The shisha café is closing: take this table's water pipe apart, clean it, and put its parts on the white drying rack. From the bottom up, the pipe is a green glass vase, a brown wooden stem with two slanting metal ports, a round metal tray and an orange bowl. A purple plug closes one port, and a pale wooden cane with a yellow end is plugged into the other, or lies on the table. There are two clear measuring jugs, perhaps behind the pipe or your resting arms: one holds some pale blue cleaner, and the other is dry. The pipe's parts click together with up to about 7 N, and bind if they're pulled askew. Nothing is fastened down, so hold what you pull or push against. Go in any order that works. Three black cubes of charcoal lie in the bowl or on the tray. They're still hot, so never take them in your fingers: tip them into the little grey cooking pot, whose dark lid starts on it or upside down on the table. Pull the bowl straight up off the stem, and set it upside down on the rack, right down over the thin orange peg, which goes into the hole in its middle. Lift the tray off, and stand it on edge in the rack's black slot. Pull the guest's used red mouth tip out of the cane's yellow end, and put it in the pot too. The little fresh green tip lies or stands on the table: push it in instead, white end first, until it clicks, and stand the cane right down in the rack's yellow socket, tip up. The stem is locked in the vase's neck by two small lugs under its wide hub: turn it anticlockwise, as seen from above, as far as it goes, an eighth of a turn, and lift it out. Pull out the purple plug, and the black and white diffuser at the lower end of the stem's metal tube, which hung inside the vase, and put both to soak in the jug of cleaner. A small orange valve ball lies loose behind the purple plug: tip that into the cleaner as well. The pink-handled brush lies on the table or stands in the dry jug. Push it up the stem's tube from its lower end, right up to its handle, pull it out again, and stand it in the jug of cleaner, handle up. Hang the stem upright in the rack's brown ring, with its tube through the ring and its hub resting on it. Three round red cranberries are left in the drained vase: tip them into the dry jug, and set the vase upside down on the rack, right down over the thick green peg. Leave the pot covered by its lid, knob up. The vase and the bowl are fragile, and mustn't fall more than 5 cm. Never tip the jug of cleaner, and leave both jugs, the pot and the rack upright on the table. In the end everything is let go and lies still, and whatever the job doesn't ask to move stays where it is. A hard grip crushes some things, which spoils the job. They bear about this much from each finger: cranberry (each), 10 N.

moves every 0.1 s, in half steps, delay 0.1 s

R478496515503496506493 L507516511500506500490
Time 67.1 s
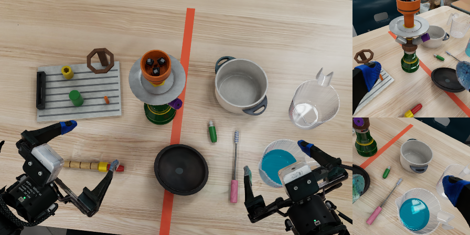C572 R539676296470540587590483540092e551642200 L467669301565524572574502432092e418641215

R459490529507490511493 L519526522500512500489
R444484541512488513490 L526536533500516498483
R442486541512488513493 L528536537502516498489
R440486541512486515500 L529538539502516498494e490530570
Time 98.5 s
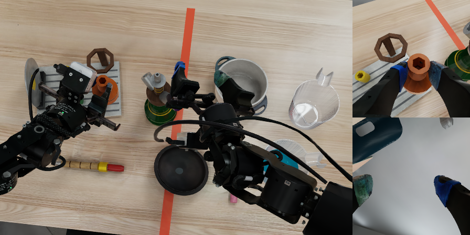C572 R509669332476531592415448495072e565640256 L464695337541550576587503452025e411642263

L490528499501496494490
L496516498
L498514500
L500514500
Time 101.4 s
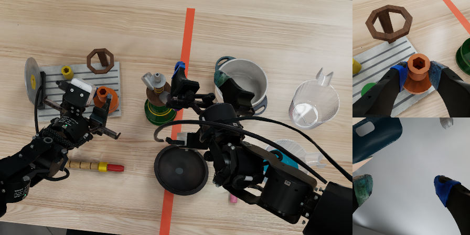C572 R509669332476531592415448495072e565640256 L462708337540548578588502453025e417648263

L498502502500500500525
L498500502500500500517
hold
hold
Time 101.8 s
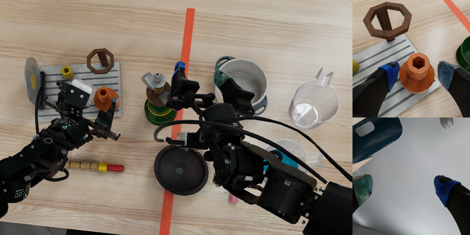C572 R509669332476531592415448495072e565640256 L462709337540548578588502453047e417648263

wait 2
L488486485
L476476467500498500500
L472480449495504509500
L477490442492510515500
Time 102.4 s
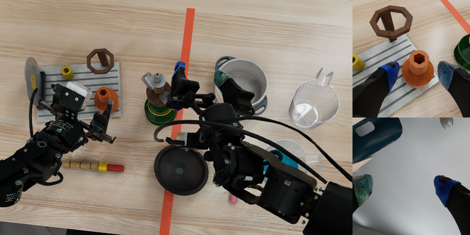C572 R509669332476531592415448495072e565640256 L459705333541549577587503452047e413645261

L487496455488518521500
L496506462487522526500
L497506472487524526500
L497502478489524525500
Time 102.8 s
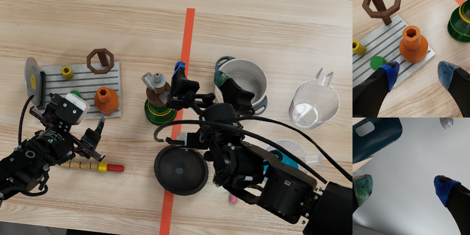C572 R509669332476531592415448495072e565640256 L458706325541562566579512439047e407639260

L493504477489524527500
L495504474487524528500
L495504476487524528494
L497504478489524527494e498496500
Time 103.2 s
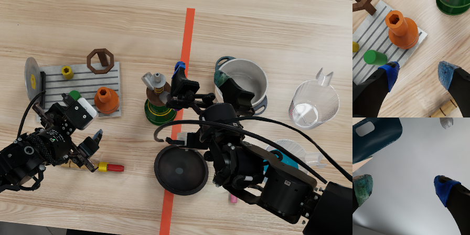C572 R509669332476531592415448495072e565640256 L457708320538576553564520426046e406636262

L499504476489522527495e500502498
L501502478489520523500
L503506471489524523500
L499504478491524525500
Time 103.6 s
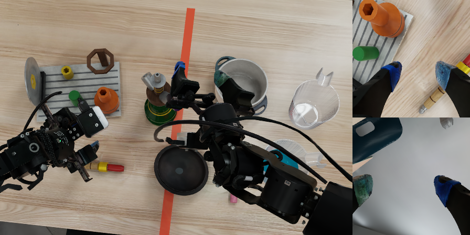C572 R509669332476531592415448495072e565640256 L456709314530586541546524415041e406635263

L499504476487524528500
L501504476487524526500
L502502480489524525500e513516505
L499504476489524527500e514520502
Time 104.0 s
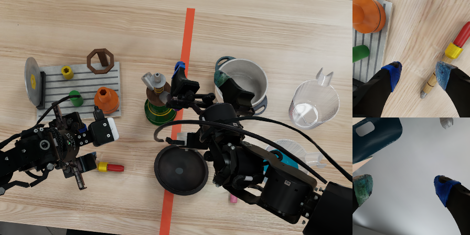C572 R509669332476531592415448495072e565640256 L455711309516595527525523406041e408636265

L501504478491522523500
L499508472489524525500
L497506476489522525500
L502502484490518519500
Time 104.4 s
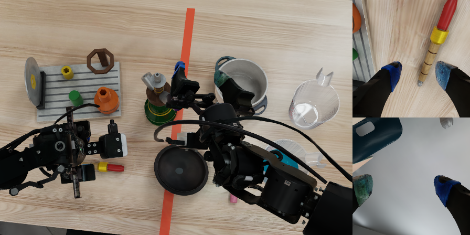C572 R509669332476531592415448495072e565640256 L454712304502598518506518402041e411640267

L498502486492514515500e516518500
L497502492495508509500e509516495
L499504490495506509500
L494506487494510515500
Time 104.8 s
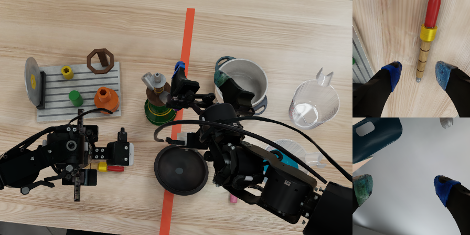C572 R509669332476531592415448495072e565640256 L454713302495599514497514401041e414642268

L498504484494514515500
L498504486493512513500
L499502494497504506500
hold
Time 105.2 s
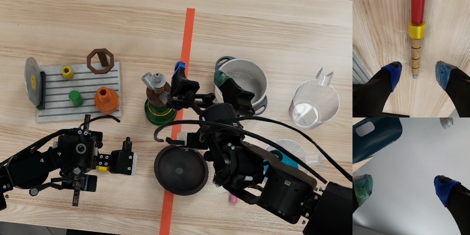C572 R509669332476531592415448495072e565640256 L454714299488599511489509401041e415643269

hold
hold
R493506491489506511500 L496522502
R488512481478512523500 L493544505
R483514476475512527492 L492548503500500502500
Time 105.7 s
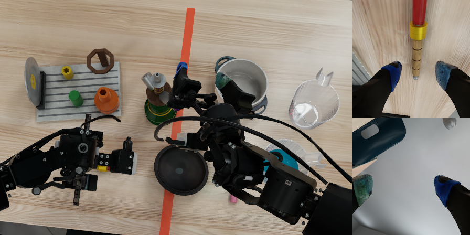C572 R509671330478537590418442504072e565641255 L454717301488599512490510401041e417644269

R483512476477512527492 L492540497
R485512476477512525492 L497524494498500500460
R485512476475512527495 L497510494500498500460
R485512478475514527493 L500504496500500500474e501508490
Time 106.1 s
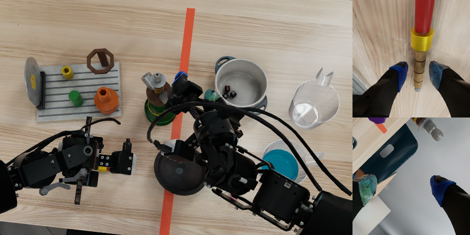C572 R506674325478549585431431522061e563645253 L452722301487598511489510401013e418646269

R485512478477514525495 L502502496500500500488
R485512476477512527494e496504498 L501504494498498500488
R487512475475512527500e500498502 L501504494498500500488
R487510477477512525493 L502478500500500498490
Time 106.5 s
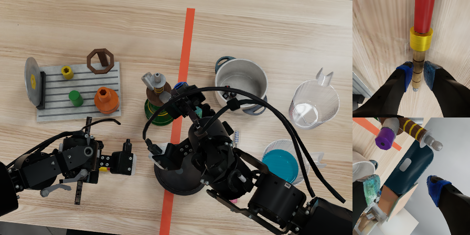C572 R503678320476560576449426543053e561648251 L452722301486598512489510401013e418646268

R488508479477514525495 L505454506502500496490
R488512479475514525493 L522448516506508483490
R483512478475512525495e502496504 L539454524509516473490
R490512481477514525494e507492507 L547460525510516469490
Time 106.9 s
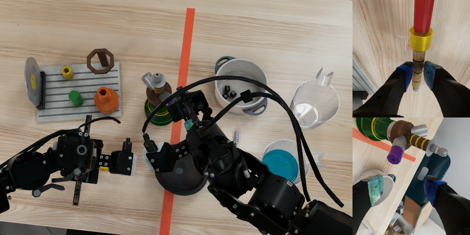C572 R501680315472569567467428561044e560649250 L457715301498599512486512402013e415644268

R492512483477514525500 L547462525510516467490
R496514482476516523493 L547464523510518467490
R494512485477516525495 L543462523510516469490
R490514483475514525500e509490507 L543464523511514471490
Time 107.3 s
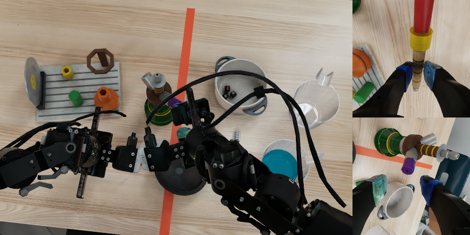C572 R499682311466574558486435575036e560649250 L467709304523596517478522405013e412641268

R488510485475514525500e514484513 L543464525511516471490e491480511
R494510487476514521500 L524476517506510483490e493482513
R498514486476516521500 L501490512
R495512489477516525500 L495496507
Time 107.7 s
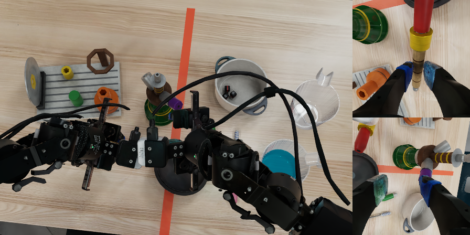C572 R496684308457576548504449586036e561648250 L473704306537591518475528408013e411638269

R492514487473516525500e510490503 L497496508
R493512489475516525500e513488507 L497496508
R497512490476514521500 L499496506
R494514487474514523500 L498498504
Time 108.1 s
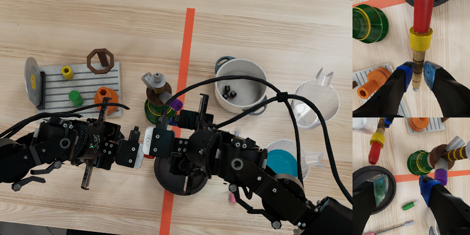C572 R494686305447576538521468593036e562647249 L473704307537591518475529408013e411638269

R495512489474516523500
R495512489474516523500
R493512489475516525500
R493512489475516525500
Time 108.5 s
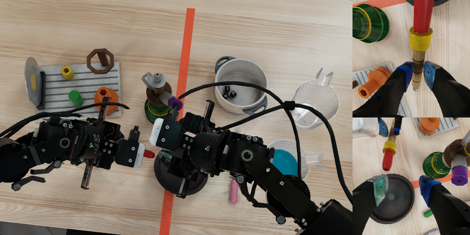C572 R492688303438572530534490593036e562648248 L473704307537591518475529408013e411638269

R495512489474516523500e504498496
R498508496485510514500e506494501
R499508494487508512500
R497508494482510516500
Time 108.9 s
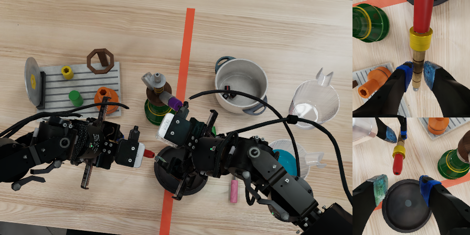C572 R491689301431567526541508591036e562648246 L473704307537591518475529408013e411638269

R497508494483510514500
R497510494483512514500
R493508491480512518500
R497508492484510516500
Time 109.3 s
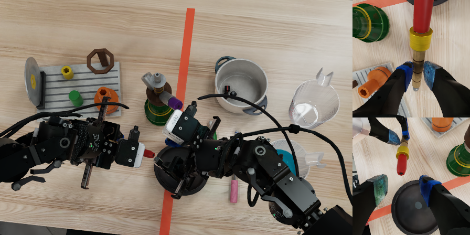C572 R491691299426563523547524585036e562649245 L473704307537591518475529408013e411638269

R498504498493506509500
hold
R496498502
R496498500
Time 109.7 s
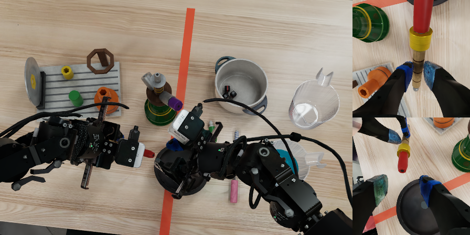C572 R491692299425562523548528583036e561649244 L473704307537591518475529408013e411638269

hold
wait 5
R482514502500504498500
R464528502502508496500
R472522499
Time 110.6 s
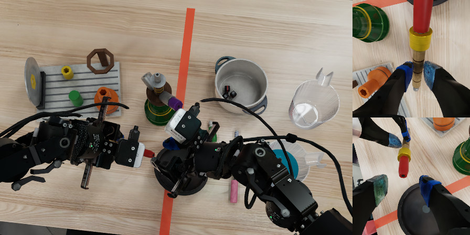C572 R487693300425561526551528581036e559651245 L473704307537591518475529408013e411638269

R482518500
R483518514
R485512508502498498464
R496504504502498498464
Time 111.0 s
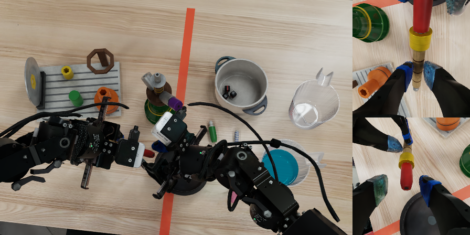C572 R483697300425561526551529581021e556653246 L473704307537591518475529408013e411638269

R502502500502500498479
R502502500502500498487
R502502500500498498487
R504504502500500498487
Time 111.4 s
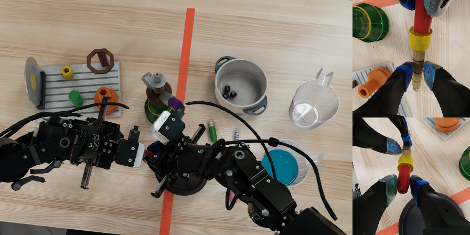C572 R483697301425561526551528581014e555653246 L473704307537591518475529408013e411638269

R500498500497498492490
R498496498492494487490
R507494495493496491490
R515494492
R515492492
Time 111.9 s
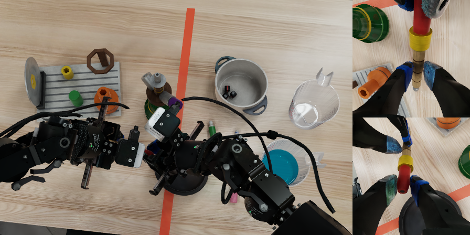C572 R484696300429566522551528581014e555653248 L473704307538591518475529408013e411638269

R513496494
R513494494 L496502500
R513492494
R515492494
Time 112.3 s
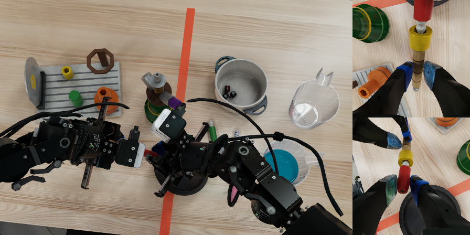C572 R486695300429566523552528581014e557651247 L473704307537591518475529408013e411638269

R513492494
R509494495
R504498498
hold
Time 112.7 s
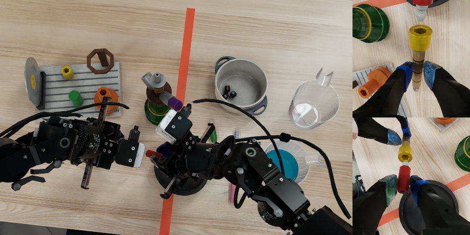C572 R488694299429566523551528581014e560650246 L473704307537591518475529408013e411638269

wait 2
R516488496
R534478494
R548486519503510494490
R551498540503518490490
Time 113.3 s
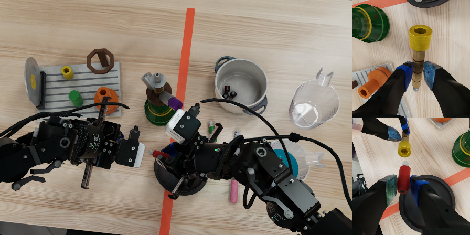C572 R493691299430567524553527580014e562649245 L473704307537591518475529408013e411638269

R550504547503518488490
R550510549503520488490
R553510558505522487490
R553512560502522486490
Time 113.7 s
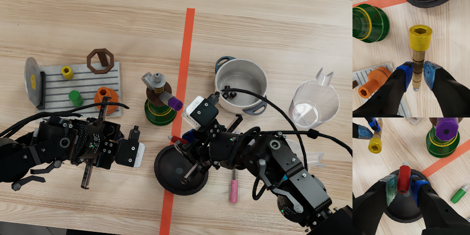C572 R502693308438571533565523572014e563647245 L473704307537591518475529408013e411638269

R535506540503514490490
R532508537503514492490
R540510546503518490490
R553512558503522488490
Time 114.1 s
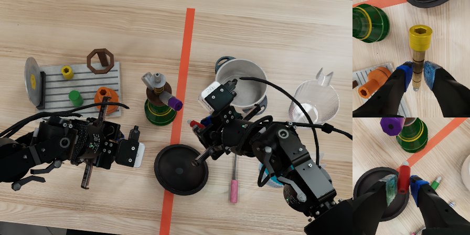C572 R511696316449576541575516564014e563647248 L473704307537591518475529408013e411638269

R535506542503514492490
R535508538501516492490
R542510548503520490490
R553510558503522488490
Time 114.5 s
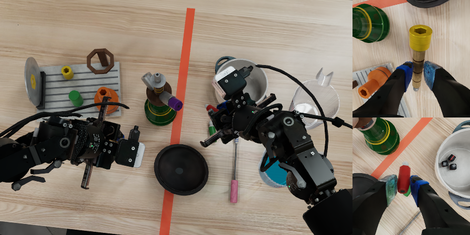C572 R519698325460579547583510555014e561647251 L473704307537591518475529408013e411638269

R533506539501514492490
R533508539503514492490
R542514546503518490490
R541512544501518490490
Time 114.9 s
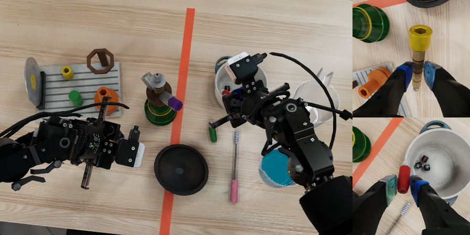C572 R528700333471580552589503545014e558647256 L473704307537591518475529408013e411638269

R526524537501512492490
R517536538501508494490
R507546527500506496490
R500548518
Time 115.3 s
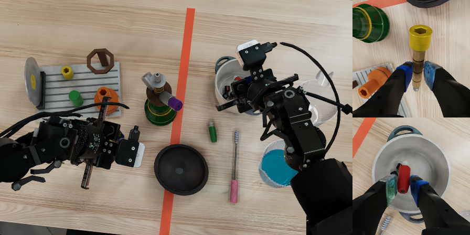C572 R532706341479580555593499537014e553647261 L473704307537591518475529408013e411638269

R495542513
R497532510
R499516508500498498514
R498506502500498498509
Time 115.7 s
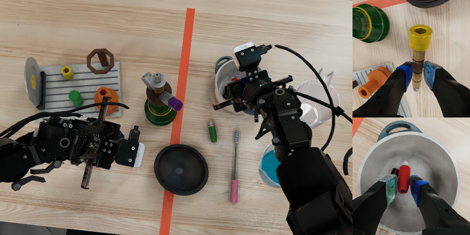C572 R532713343479581555593499537015e548648265 L473704307537591518475529408013e411638269

R498498502500500500506
R498498502
hold
R498498502
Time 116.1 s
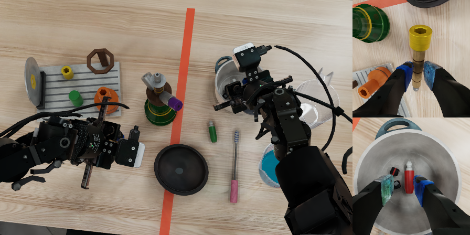C572 R532713343479581555593499537023e549648265 L473704307537591518475529408013e411638269

R501480494
R508462483
R509446477500502500500
R510446467e535506454
R487464453494508501504e519514452
